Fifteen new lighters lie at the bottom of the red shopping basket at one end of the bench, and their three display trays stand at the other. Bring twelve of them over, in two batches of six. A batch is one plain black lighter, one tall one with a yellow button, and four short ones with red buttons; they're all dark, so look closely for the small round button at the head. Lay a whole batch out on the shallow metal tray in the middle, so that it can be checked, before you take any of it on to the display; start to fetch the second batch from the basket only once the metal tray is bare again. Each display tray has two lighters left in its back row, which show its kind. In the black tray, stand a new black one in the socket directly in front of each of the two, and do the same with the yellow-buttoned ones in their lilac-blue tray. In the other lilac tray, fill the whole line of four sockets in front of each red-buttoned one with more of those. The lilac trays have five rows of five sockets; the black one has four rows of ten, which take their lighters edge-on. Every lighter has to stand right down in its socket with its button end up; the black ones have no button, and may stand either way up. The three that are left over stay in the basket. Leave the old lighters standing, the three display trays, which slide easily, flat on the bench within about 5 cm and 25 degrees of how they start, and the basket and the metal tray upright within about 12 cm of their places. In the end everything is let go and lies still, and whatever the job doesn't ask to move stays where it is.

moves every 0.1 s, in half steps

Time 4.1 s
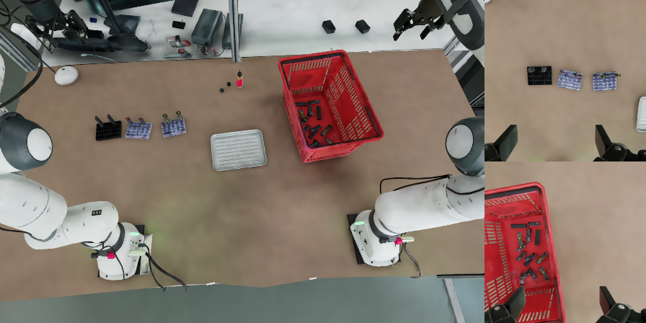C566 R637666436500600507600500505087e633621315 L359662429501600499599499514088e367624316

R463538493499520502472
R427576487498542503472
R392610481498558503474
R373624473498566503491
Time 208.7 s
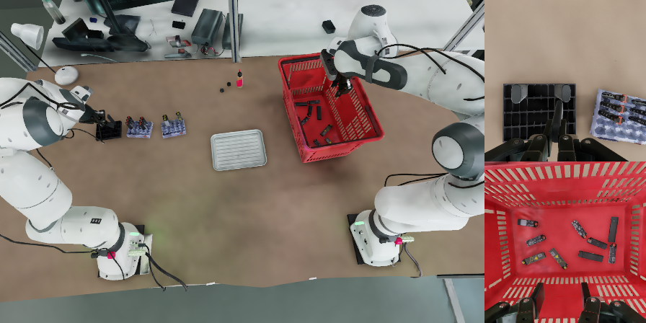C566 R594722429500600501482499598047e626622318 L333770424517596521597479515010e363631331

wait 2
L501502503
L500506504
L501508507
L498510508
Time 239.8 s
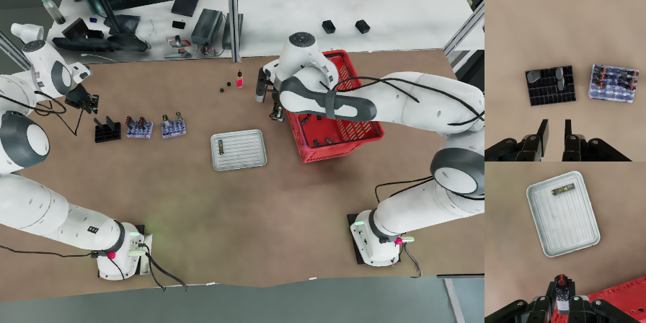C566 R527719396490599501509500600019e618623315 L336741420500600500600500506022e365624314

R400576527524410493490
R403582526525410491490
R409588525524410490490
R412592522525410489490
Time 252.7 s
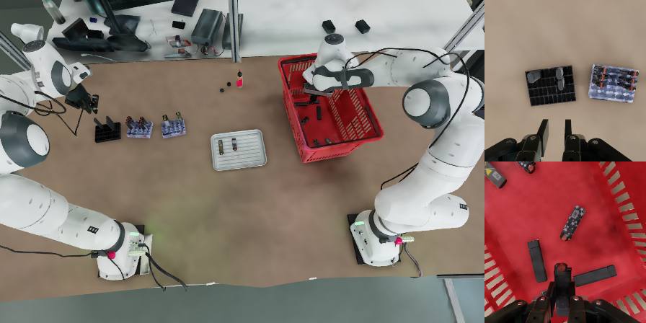C566 R584768454501600501403500524019e630643359 L336741420500600500600500506022e365624314

R505484478
R505490487
R504496493
hold
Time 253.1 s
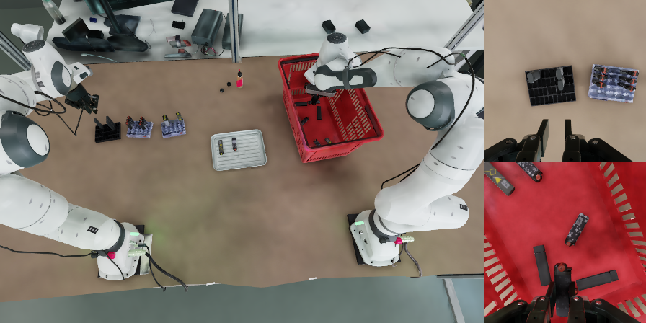C566 R585765451501600500403501523019e631641357 L336741420500600500600500506022e365624314

R498504503
R497504505
R497504505
R497504505
R497504505
R497504505
R497504505
R497504505
R480456496499496502490
R462408486499494502490
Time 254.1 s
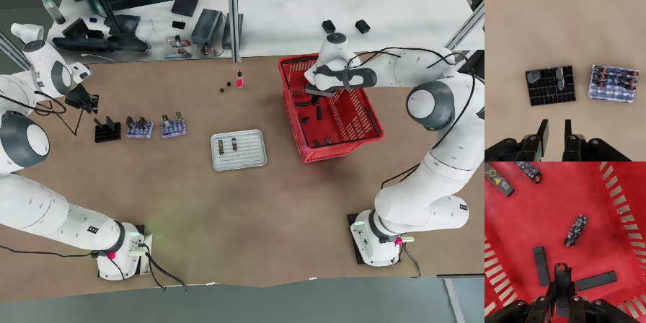C566 R584764451500600499403500522019e630640356 L336741420500600500600500506022e365624314

R446362474500490500490
R442332464499488497490
R438324454500488496490
R437330449500488496490
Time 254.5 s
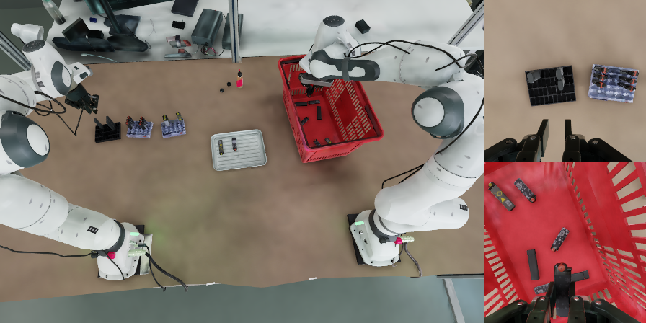C566 R574746447499600499402499518019e628635349 L336741420500600500600500506022e365624314

R430346445499488497490
R424358444499488497490
R412374440499488497490
R400384438499488497490
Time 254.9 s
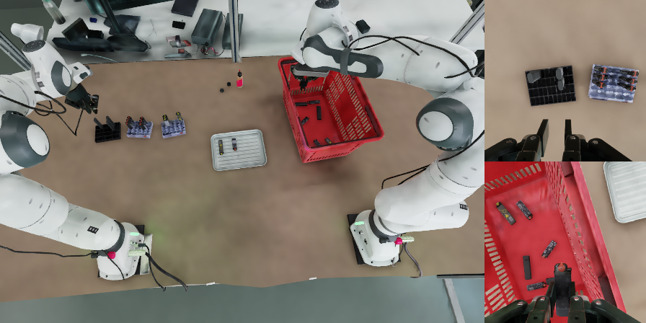C566 R559721438499600499401499510019e624630340 L336741420500600500600500506022e365624314

R387402431499490497490
R378418428499492497490
R371442424499494497490
R364462423499496497490
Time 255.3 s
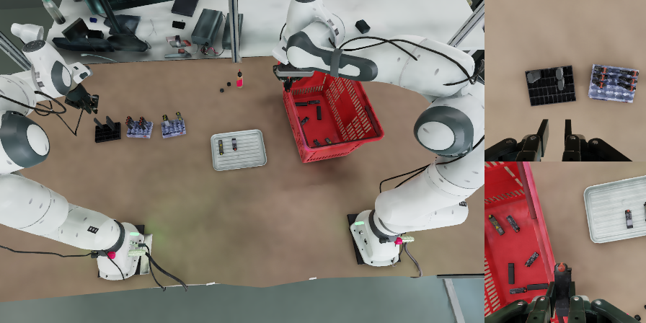C566 R540710425499600498400499501019e619629337 L336741420500600500600500506022e365624314

R361486425497496496490
R358504430497498496490
R361532441500498496490
R363552449500496496490
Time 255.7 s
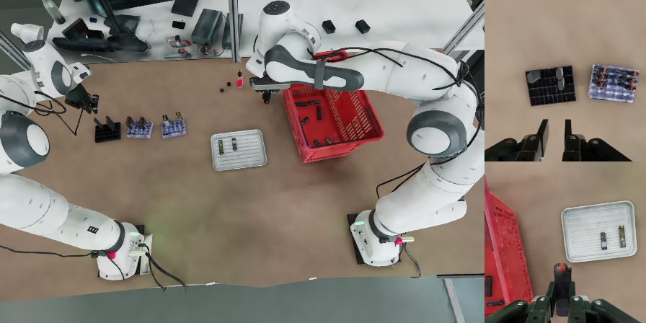C566 R518709410499600496400499496019e613632338 L336741420500600500600500506022e365624314

R385592464500496496490
R403620476500496496490
R436650499501496498490
R462666515503496499490
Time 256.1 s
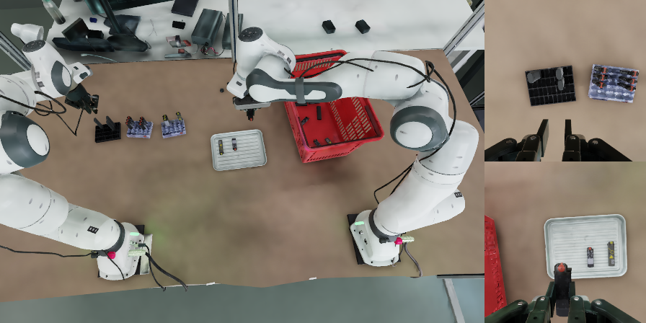C566 R505726403500600494401500490019e606638346 L336741420500600500600500506022e365624314

R485676524
R496680523507500499490
R499676518508500498490
R498672512508502498490
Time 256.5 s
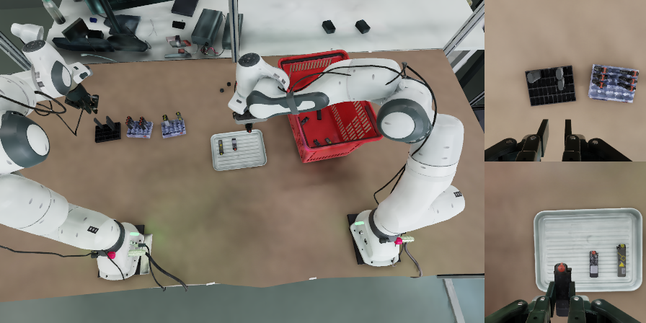C566 R504752404500600492401499487019e604646354 L336741420500600500600500506022e365624314

R496660511508504498490
R493650512508504498490
R493632512508504498490e462556527
R491620511508504498490e462554523
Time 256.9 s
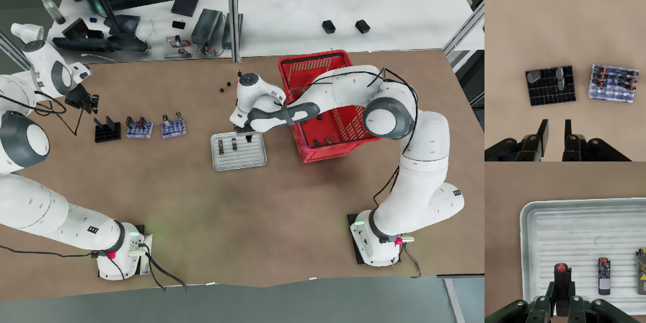C566 R505774404500600492401499487019e600654359 L336741420500600500600500506022e365624314

R493600512510504499490
R493584512511504497490
R492564514510504499490
R492552514508504498490
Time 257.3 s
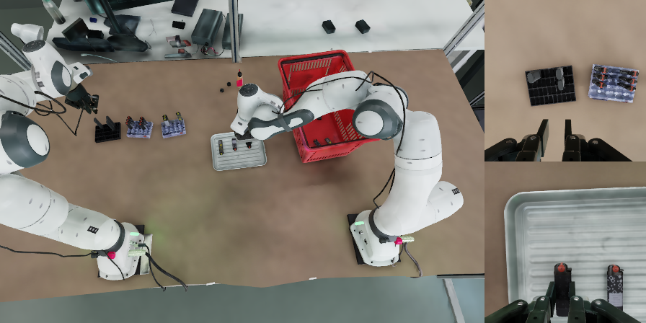C566 R505785404500600492401499488019e597659361 L336741420500600500600500506022e365624314

R491534516508502498490
R491522516508502498490
R490514517510502499490
R490510517510502499490
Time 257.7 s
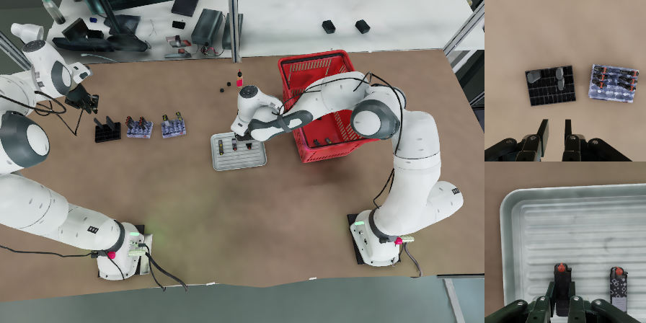C566 R505788404500600492401499488019e596661362 L336741420500600500600500506022e365624314

R491510516510502499490
R491510516510504499490
R491510511508504498490
R493510508
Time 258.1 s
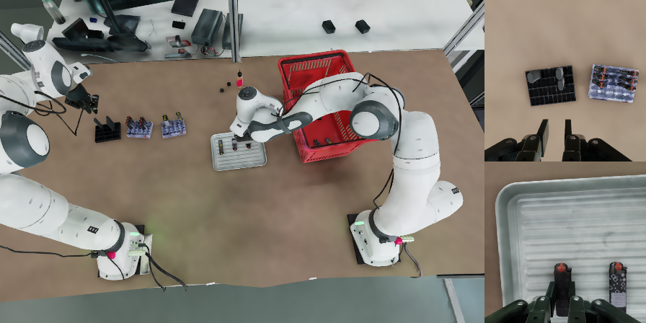C566 R504789405500600495401500488019e596661362 L336741420500600500600500506022e365624314

R495506504
R498504503
hold
hold
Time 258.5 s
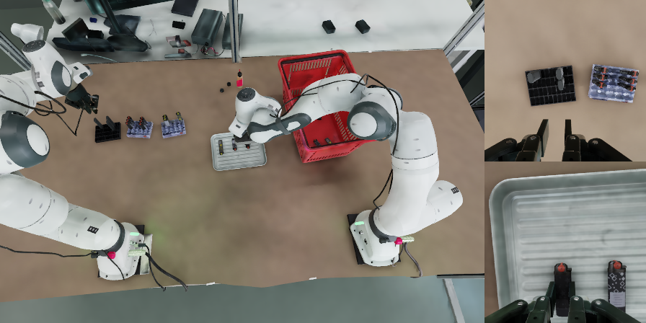C566 R503790406501600496401501489019e595662362 L336741420500600500600500506022e365624314

hold
hold
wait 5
R502498497500498500514
R502496497500498500508
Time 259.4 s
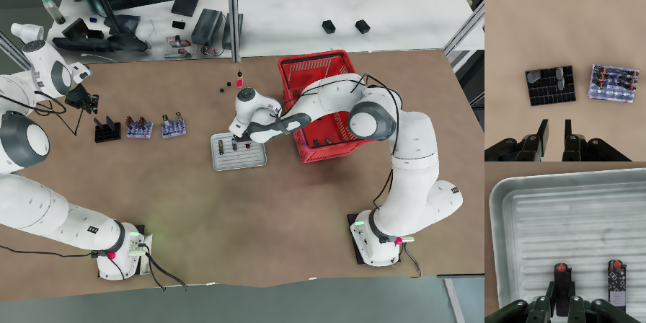C566 R503790406501600497401501489019e595662362 L336741420500600500600500506022e365624314

R502496497500498500508
R502496497
R502480497
R502466497
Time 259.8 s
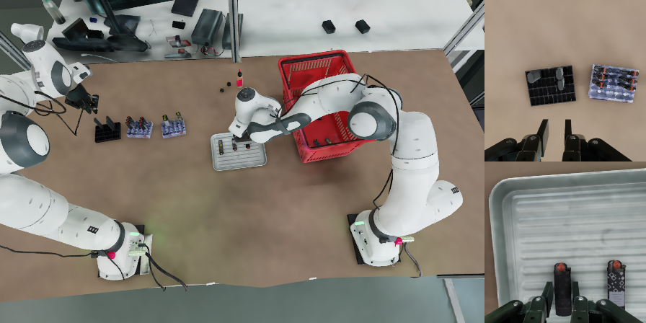C566 R503790406501600497401500489027e595662362 L336741420500600500600500506022e365624314

R511416501500500500509
R523370508501502498509
R539332508499504497508
R553314504498504495500
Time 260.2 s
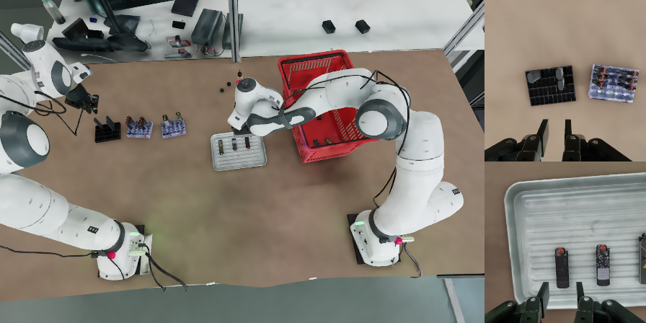C566 R503774409499600499400499491036e598655359 L336741420500600500600500506022e365624314

R559314496498504495500
R562320491
R565330490497502496500
R567334494
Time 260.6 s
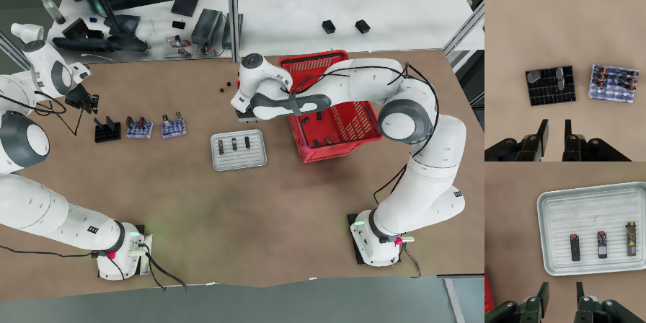C566 R509747412501600502400501494036e606643351 L336741420500600500600500506022e365624314

R583344503497502498500
R594350508
R614370517497500498500
R629386523497500498500
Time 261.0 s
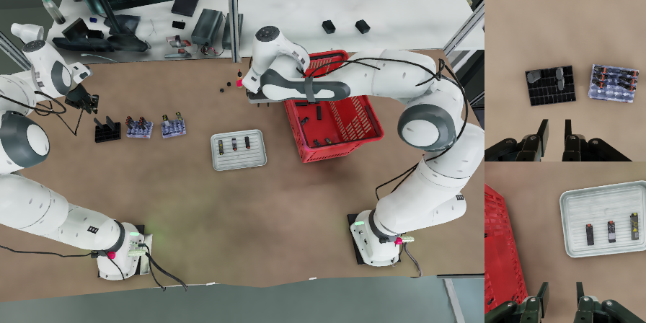C566 R521725418502600503400502497036e612634342 L336741420500600500600500506022e365624314

R644416529497502498500
R654438532
R660468534497502501500
R661488535
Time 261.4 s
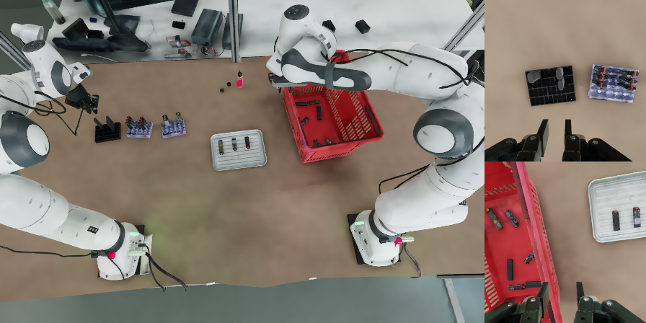C566 R540717425503600504400503499036e619629336 L336741420500600500600500506022e365624314

R658514537499502502500
R650532539
R635558536503502504500
R624578532
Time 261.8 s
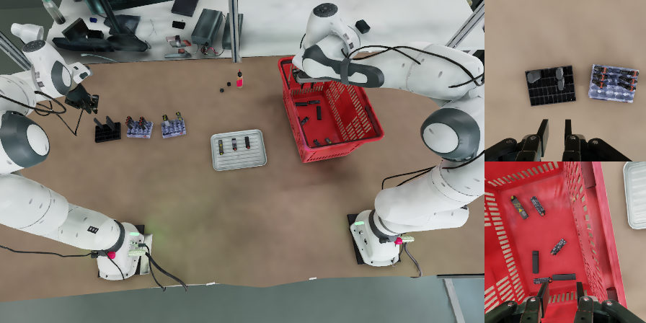C566 R567724435505600505400505502036e624627333 L336741420500600500600500506022e365624314

R609598526502502505500
R598612522503500504500
R581628522503500504500
R569642524503500502500
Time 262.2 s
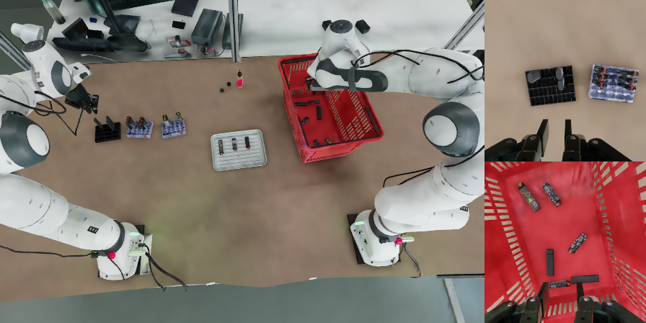C566 R582741439505600507400505505036e627628335 L336741420500600500600500506022e365624314

R556650527
R551654528503502502500
R544644529503504502500
R540634527503506502500
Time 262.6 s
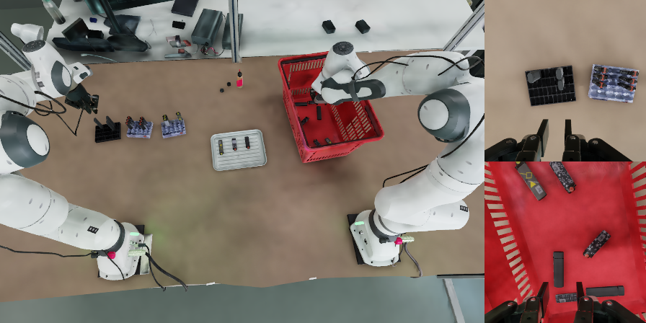C566 R591763442505600508400505505036e630633346 L336741420500600500600500506022e365624314

R530618524503506502500
R525604521503508502500
R514586517502506501500
R508572514
